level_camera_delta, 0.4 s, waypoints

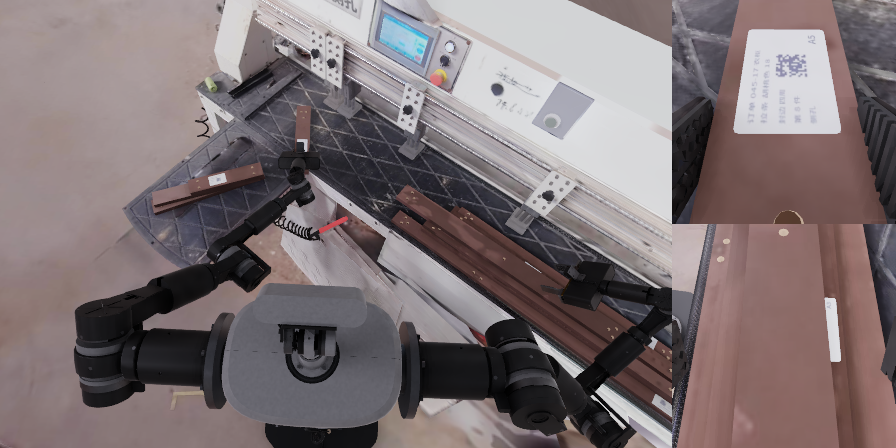R 670 1149 408, -53 72 45, 64 -1 77, 80. L -113 1258 950, 0 60 80, 100 0 0, 57. Camera 1287, 1 89 45, 100 -1 0

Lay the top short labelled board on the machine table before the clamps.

R500500500 L502504499500500500459
